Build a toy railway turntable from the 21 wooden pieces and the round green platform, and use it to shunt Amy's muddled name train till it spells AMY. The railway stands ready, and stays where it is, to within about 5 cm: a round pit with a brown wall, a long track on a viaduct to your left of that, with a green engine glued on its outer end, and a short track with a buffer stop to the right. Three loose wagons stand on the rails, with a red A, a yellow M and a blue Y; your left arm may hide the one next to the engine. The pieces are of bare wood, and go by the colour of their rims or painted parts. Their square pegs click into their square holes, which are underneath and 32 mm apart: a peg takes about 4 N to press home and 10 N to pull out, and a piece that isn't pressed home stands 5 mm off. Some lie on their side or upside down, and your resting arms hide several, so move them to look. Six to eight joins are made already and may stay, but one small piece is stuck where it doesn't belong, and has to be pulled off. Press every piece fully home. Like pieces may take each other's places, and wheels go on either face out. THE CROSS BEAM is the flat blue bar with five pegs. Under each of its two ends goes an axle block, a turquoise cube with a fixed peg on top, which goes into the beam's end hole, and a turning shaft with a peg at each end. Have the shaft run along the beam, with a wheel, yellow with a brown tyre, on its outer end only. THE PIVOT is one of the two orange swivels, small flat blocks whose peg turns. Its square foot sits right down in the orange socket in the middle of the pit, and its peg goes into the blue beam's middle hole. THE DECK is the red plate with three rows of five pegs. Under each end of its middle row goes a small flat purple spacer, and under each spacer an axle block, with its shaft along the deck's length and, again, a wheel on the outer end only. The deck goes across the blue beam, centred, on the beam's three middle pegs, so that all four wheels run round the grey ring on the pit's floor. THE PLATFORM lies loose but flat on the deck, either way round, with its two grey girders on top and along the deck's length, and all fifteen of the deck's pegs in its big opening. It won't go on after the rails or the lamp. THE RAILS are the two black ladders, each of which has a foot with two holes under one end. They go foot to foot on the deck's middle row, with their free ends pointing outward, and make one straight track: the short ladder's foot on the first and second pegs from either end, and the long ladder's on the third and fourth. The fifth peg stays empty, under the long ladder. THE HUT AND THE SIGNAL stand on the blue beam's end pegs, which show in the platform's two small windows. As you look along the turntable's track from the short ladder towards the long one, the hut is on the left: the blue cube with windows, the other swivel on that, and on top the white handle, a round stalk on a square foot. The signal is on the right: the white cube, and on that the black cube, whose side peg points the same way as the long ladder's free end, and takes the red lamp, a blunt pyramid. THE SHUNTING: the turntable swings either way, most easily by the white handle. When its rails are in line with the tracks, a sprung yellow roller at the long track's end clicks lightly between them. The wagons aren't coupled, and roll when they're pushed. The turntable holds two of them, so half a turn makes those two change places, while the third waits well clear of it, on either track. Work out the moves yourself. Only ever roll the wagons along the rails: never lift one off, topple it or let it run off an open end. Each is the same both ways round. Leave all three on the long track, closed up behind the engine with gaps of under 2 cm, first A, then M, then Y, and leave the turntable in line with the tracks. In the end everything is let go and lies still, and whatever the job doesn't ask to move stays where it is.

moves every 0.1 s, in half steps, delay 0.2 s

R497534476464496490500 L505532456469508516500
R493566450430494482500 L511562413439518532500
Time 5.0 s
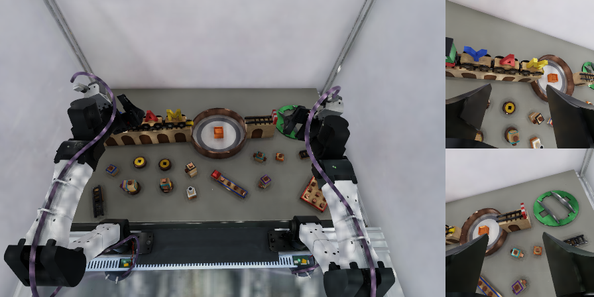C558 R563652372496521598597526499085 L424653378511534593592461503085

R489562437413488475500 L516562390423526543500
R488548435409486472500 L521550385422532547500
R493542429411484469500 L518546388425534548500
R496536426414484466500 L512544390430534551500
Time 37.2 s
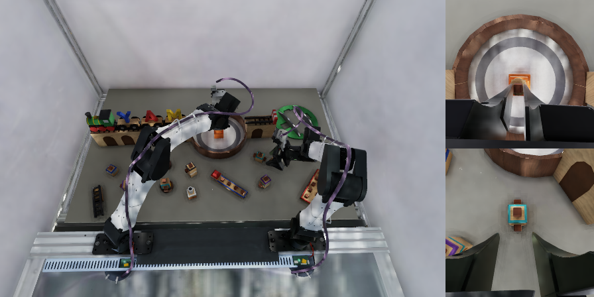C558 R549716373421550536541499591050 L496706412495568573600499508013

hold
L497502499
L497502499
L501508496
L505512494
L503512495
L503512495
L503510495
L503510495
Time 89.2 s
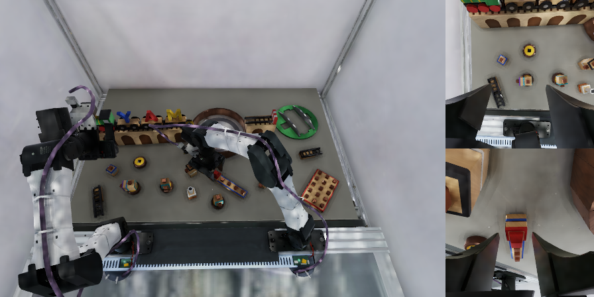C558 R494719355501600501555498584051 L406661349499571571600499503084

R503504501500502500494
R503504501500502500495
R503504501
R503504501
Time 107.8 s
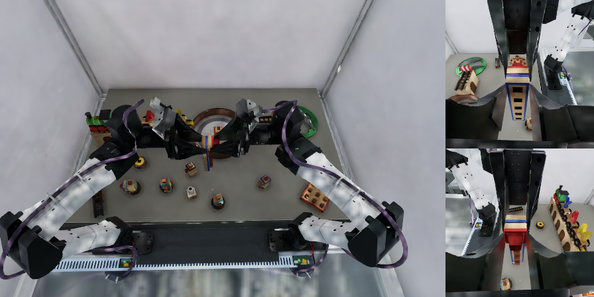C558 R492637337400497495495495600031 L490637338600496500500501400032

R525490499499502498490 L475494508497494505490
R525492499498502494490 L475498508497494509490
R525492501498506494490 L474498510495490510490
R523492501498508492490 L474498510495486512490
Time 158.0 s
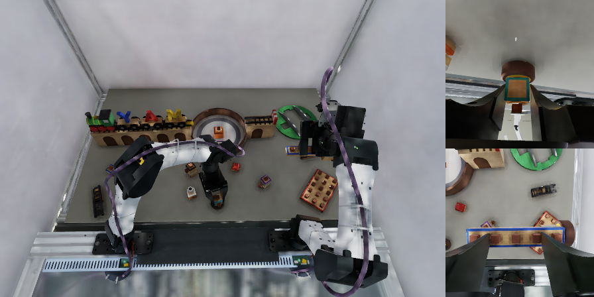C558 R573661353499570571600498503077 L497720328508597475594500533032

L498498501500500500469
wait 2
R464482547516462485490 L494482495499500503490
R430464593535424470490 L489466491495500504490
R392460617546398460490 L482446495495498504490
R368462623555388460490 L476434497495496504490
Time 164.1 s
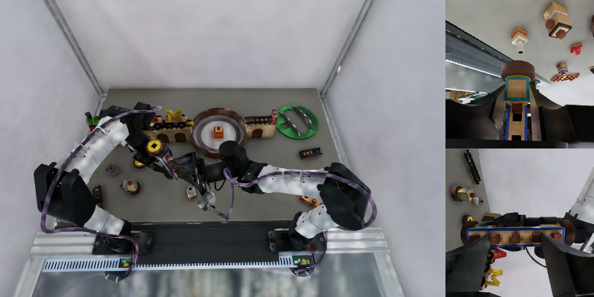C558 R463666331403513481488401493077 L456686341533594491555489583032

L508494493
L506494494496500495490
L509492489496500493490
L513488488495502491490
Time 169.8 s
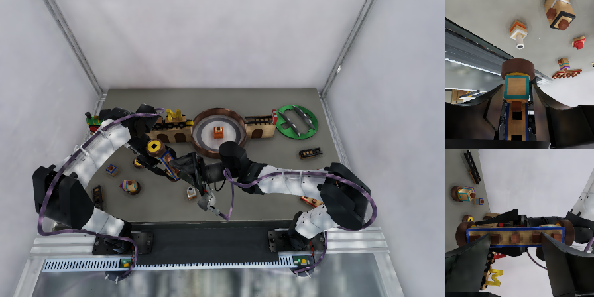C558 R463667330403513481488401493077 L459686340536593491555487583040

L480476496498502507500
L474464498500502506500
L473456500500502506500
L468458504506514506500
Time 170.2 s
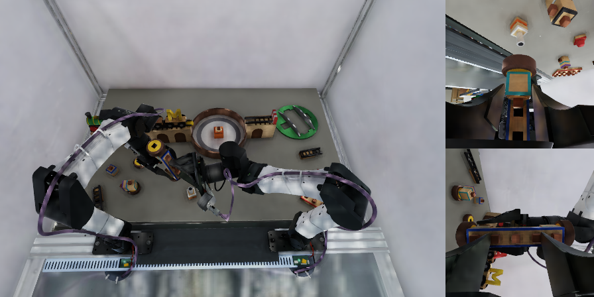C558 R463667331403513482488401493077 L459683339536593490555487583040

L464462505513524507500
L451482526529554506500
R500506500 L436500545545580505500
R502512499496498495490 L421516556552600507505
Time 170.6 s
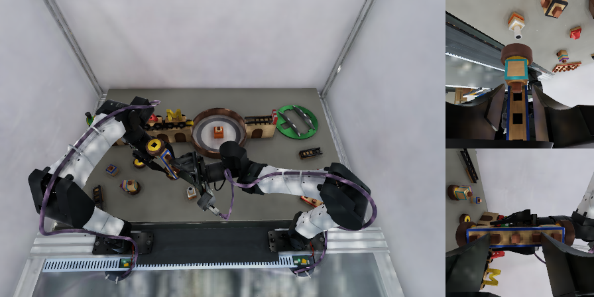C558 R463665331402511482491401491077 L457677341537593493560482578040

R502510499496498495490 L411528559557612509505
R503518503491502490490 L407538558558620511512
R504526505484504488490 L401542560560624513508
R497486543459522483490 L398548563559626515513
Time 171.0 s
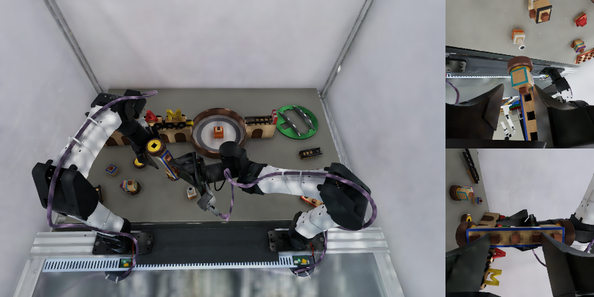C558 R463667330403513482488401493077 L448680347538593496585467540046

R489446579437540480490 L395550566559628515508
R488402623421562481490 L396556570558628518514
R495376652416578486490 L396560570556630518509
R518400660409588489490 L399566571553630517510
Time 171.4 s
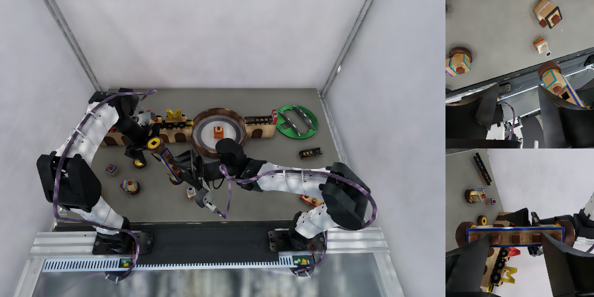C558 R461662336402518488480404517077 L437686354536593499591464482061

R535436654404592488490 L402574568550630518505
R553466643401594491490 L406584567546630519500
R563474635403598497490 L410586568546630519500
R575480627409600505490 L416588568544630520500
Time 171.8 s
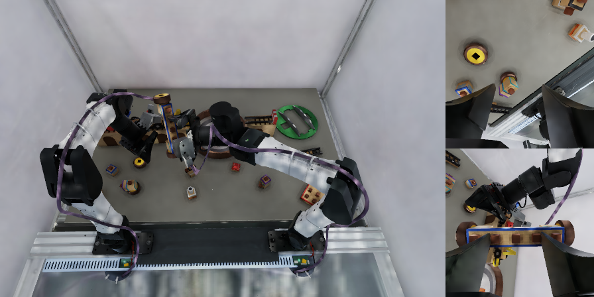C558 R462645359405523520493419559077 L426695362535594501566476429072

R584484621414604512490 L422588566543628518500
R589496613420606519490 L434578552534606517500
R594504607426608523490 L445568538526584515500
R595516603433612527490 L458542521512550513500
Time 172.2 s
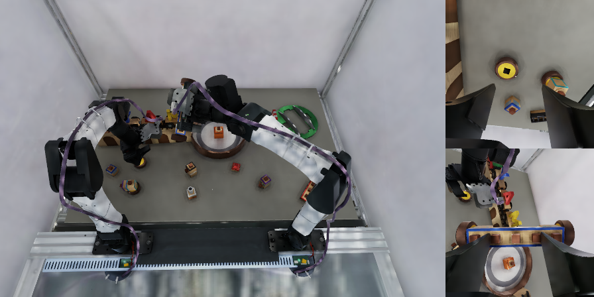C558 R471641377421536549528449582077 L418708369533595500518494402072

R596522600438614530490 L468524510505524511500
R594540601446616534490 L471512503499510511500
R592554601452618536490 L473508500499506511500
R581586598460614533490 L474508498497504511500
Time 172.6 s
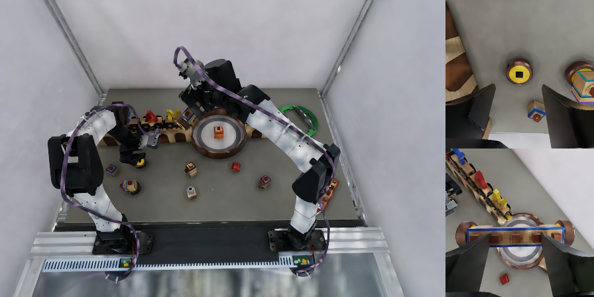C558 R482645391448548570571479567077 L417712372532595500500500400072

R570606598468608531490 L474508498497504511500
R553630582475592522490 L474508498497502511500
R540642569480576517490 L474508498497502511500
R529630547488556508490 L476508497497502509500
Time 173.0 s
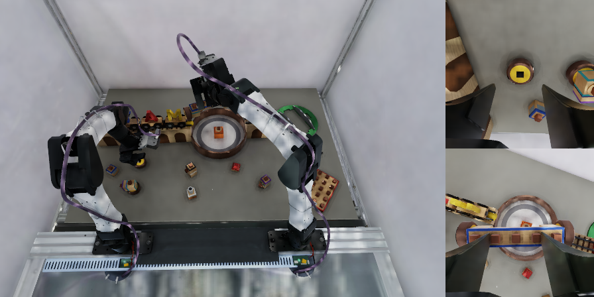C558 R491664404479561577596498528077 L416712372531595500499500400072

R521620535491540505490 L482506497498502507500
R515596527499528503490 L491502499
R511576528505520503490
R508576520504512499490
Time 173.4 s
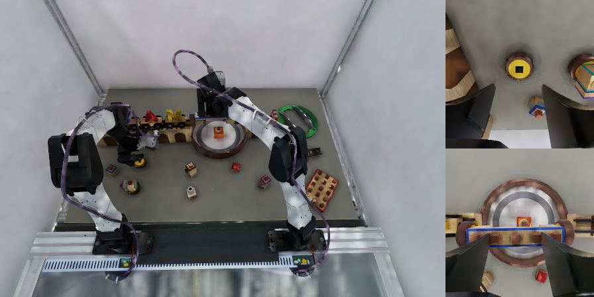C558 R493684408494568573600502507077 L413713372527596499499499400072

R511590507498506494490 L504498499
R513596500495504491490 L504498499
R515604493488502487490 L504498499
R519612480480498481490 L504498499
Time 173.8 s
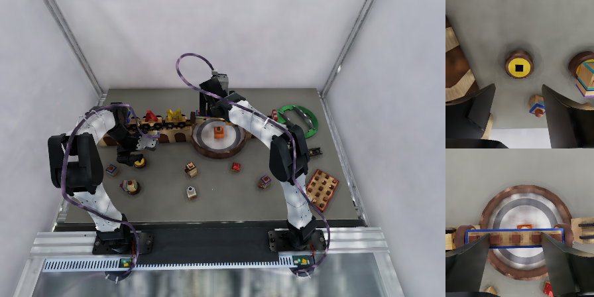C558 R494686413495561579600508500078 L413714372527596499498499400072

R522618470474494477490
R522612462471492475490 L504498499
R520602458471490473490
R519592452471488473490
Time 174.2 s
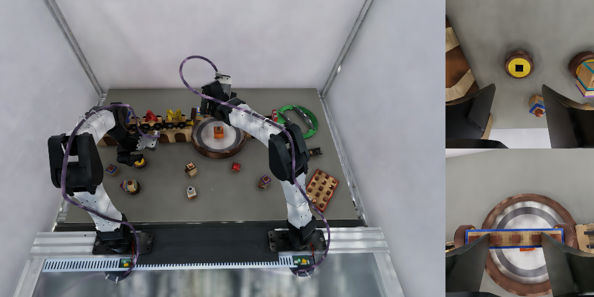C558 R495690417497557582599512496077 L413714372527596499498499400072

R518586450471486473490
R518584448470486472490
R518580448470486472490
R518576450470486472490
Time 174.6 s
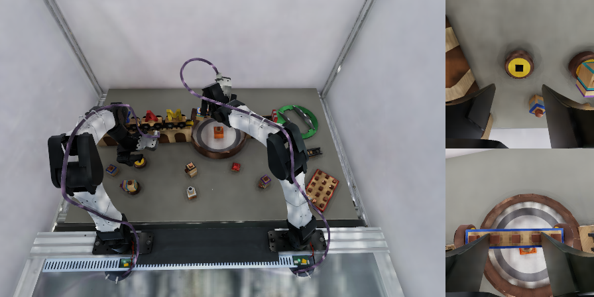C558 R495692418497557582599512495077 L413714372527596499498499400072

R518566450471486473490
R508528472486494488490
R500476508506504505490
R504474513507510508490
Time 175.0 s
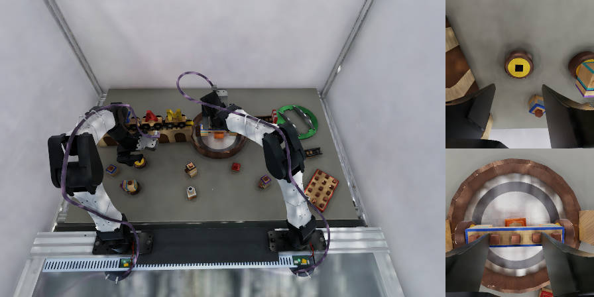C558 R497705409500570571600496504077 L413714371527596498498499400072

R502474514507510508490
R502476514507508508490
R502476512507508508490
R502476512507508508490
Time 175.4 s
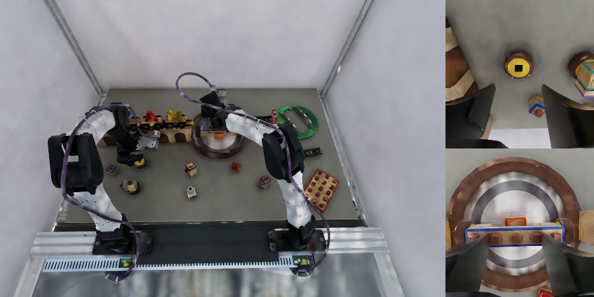C558 R497705409500570571600496504077 L413714371527596498498499400072

R502476512506506506490
R500476513506504506490
R500478513506502505490
R497478511508502504490
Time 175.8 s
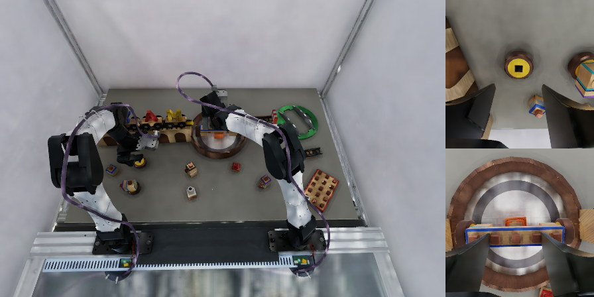C558 R497705409500571571600498502077 L413713371527596498498499400072

R497478509508500504490
R495478510508500504490
R497480511507500502490
R495478510508500504490
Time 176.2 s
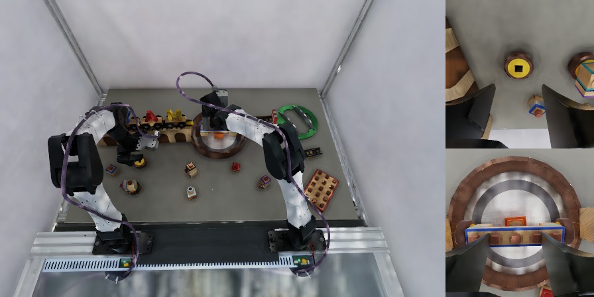C558 R497705409500571571600498502077 L413713371527596498498499400072

R495480510508500504490
R495480510507500502490
R497484509505500503490
R498490507
R499496504
hold
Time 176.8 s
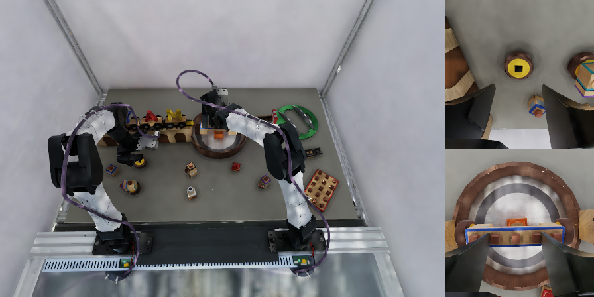C558 R497702410499569572600500502077 L413713371527596498498499400072

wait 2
R504502507
R505502511496500499490
R505502511
R506508506493500498490
R505528496490498495490
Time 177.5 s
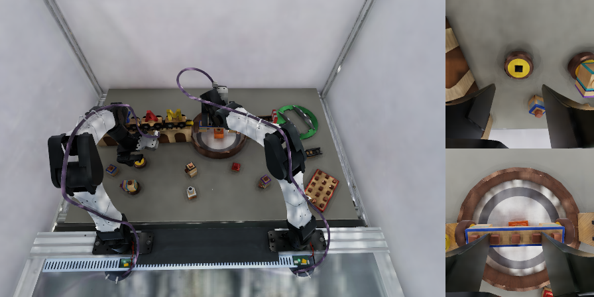C558 R496698412498567574600502501077 L413713371527596498498499400072

R504540486487498493490
R502542487487496493490
R502542487487498493490
R503540489490498495490
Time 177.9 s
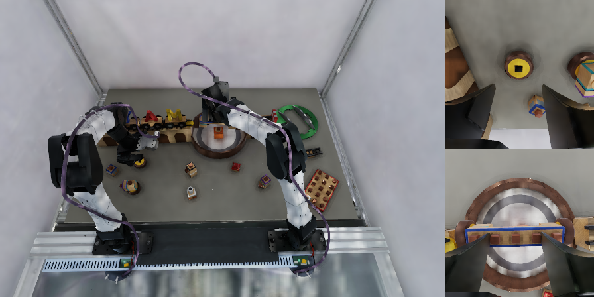C558 R497697413498567575600502500077 L413713371527596498498499400072

R501536491490498495490
R500532494492498496490
R501522496495498497490
R499510498
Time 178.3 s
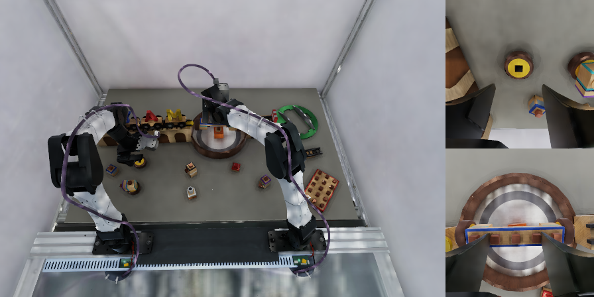C558 R497700412499569572600500501077 L413713371527596498498499400072

hold
hold
hold
R497500497
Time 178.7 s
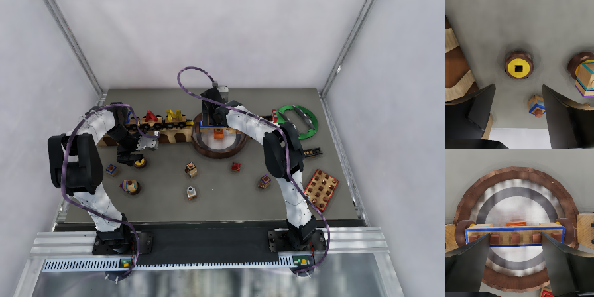C558 R497702412499570571600500502077 L413713371527596498498499400072

R496500493
R496500493
R501502496
R499504496500502500490
R499510496497500499490
R499514496
R499520496497500497490
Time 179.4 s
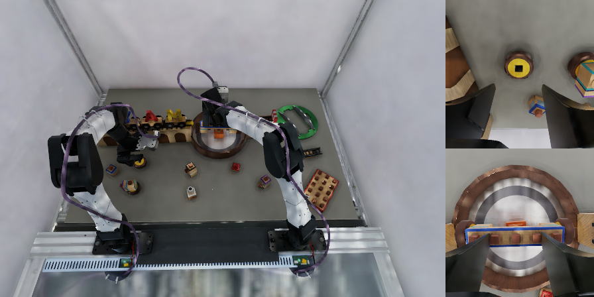C558 R497703411499571571600499502077 L413713371527596498498499400072

R500528494495500497490
R503536489492500496490
R502536487492500496490
R504532486492500496490
R505536484490500495490
R507542481487500493490
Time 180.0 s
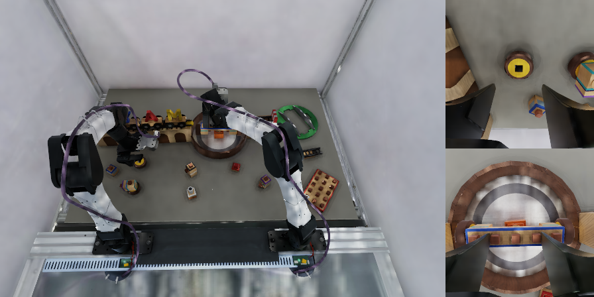C558 R498705411500572570600498502077 L413713371527596498498499400072

R508546479485500492490
R509550476485500492490
R503528489492500496490
R496506501503502501490
R496506501
R498508501
R498508501
R497508499
R499508498
R499510498
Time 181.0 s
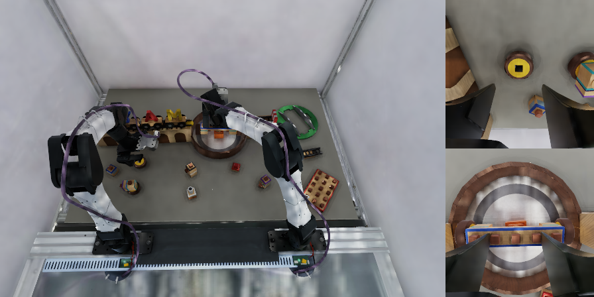C558 R497705411500571570600499502077 L413713371527596498498499400072

R499508498
R499506498
hold
hold
hold
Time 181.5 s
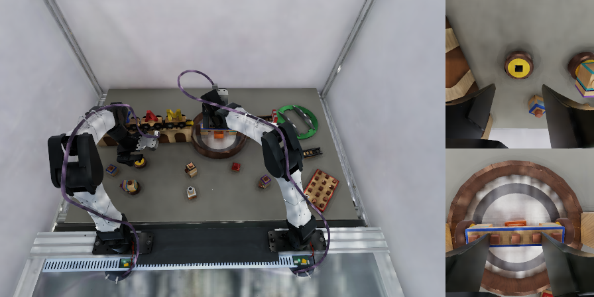C558 R497705411500571570600499502077 L413713371527596498498499400072

hold
hold
R507542483482500491490
R517582467463498482490
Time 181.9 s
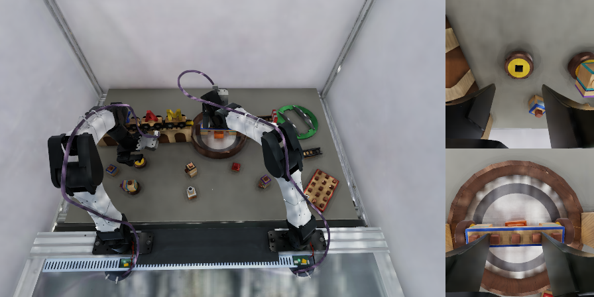C558 R497705411500571570600499501077 L413713371527596498498499400072

R528608447453496477490
R537630424444494474490
R538622421447494477490
R537618424449494478490
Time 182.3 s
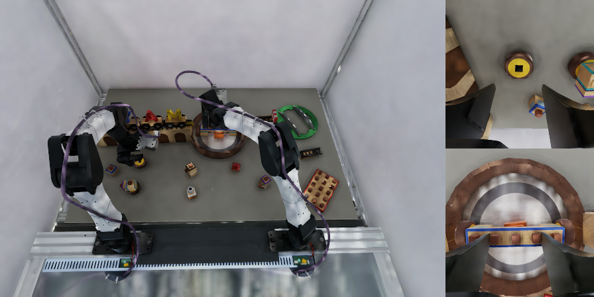C558 R497708412503573568600496500077 L413713371527596498498499400072

R526580450464496486490
R513544475479496494490
R507518487489498497490
R500496500496498501490
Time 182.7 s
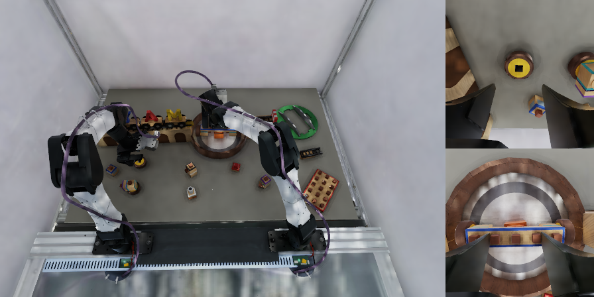C558 R497708412503574568600496500077 L413713371527596498498499400072

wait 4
R495498504498492501490
R492496507503488501490
R489496504503476501490
R484496503503466501490
R484498501503452501490
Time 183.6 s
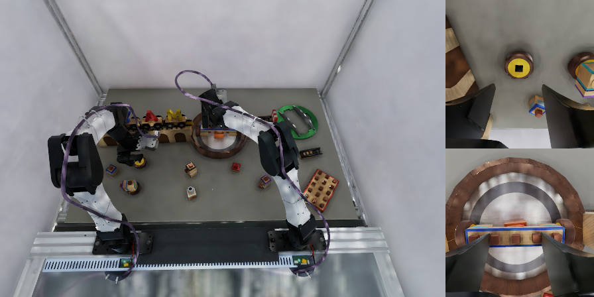C558 R497708412502574567600496501077 L413713371527596498498499400072

R481498500504442501490
R480498496504432501490
R481500493504428501490
R482502489504422501490
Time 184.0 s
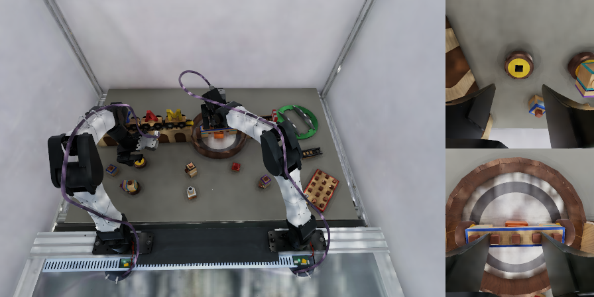C558 R496708412490574566598496520077 L413713371527596498498499400072

R483504486504418501490
R484506482503414501490
R485508478502410499490
R487510473500410500490
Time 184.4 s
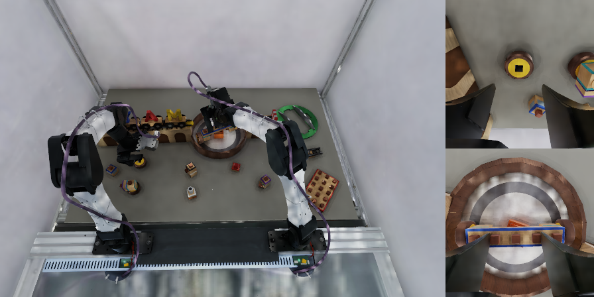C558 R496708411469574559586496550077 L413713371527596498498499400072

R488510468500410500490
R492512467498414501490
R494512466496414499490
R498514467495420497490
